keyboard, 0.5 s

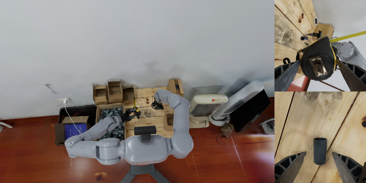R 200 1434 586, 1 100 0, -48 0 88, 52. L -21 1261 457, 83 30 47, 14 -93 35, 72. Camera 1461, -1 88 47, 100 1 0

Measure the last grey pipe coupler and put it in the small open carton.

R> f5 x36 L> x14
